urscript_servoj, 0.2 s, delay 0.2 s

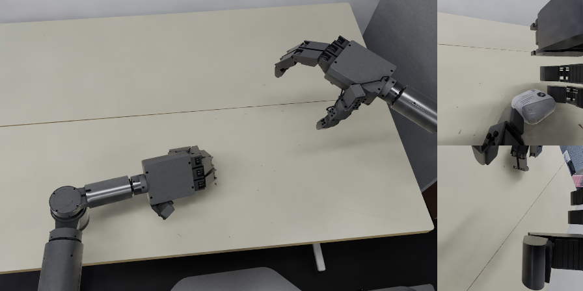R joints -66 48 -135 111 147 2 84, 510 -215 231, 0 42 -91, -96 -24 -11, 122, tips -61 -30 152, -103 -170 146, -76 -186 143, -6 -90 64. L joints -98 -90 -88 78 -80 -76 -40, 462 89 36, 53 16 -83, 49 -86 15, 44, tips -57 84 127, -69 144 128, -38 151 126, -11 105 32. Camera 58 47 887, 48 -6 -88, -12 -99 0
servoj([-1.1540, 0.8317, -2.3505, 1.9330, 2.5603, 0.0282, 1.4644]) # right
rq_move(5) # right
set_thumb([-0.061, -0.030, 0.152]) # right
set_index([-0.103, -0.170, 0.146]) # right
set_middle([-0.076, -0.186, 0.143]) # right
set_ring([-0.006, -0.090, 0.064]) # right
servoj([-1.7123, -1.5759, -1.5379, 1.3589, -1.3989, -1.3183, -0.6968]) # left
rq_move(169) # left
set_thumb([-0.057, 0.084, 0.127]) # left
set_index([-0.069, 0.144, 0.128]) # left
set_middle([-0.038, 0.151, 0.126]) # left
set_ring([-0.011, 0.105, 0.032]) # left

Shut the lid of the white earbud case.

rq_move(0) # right
set_index([-0.104, -0.171, 0.146]) # right
set_ring([-0.006, -0.090, 0.065]) # right
servoj([-1.7040, -1.5779, -1.5401, 1.3436, -1.4060, -1.3134, -0.6726]) # left
rq_move(171) # left
set_index([-0.069, 0.145, 0.128]) # left
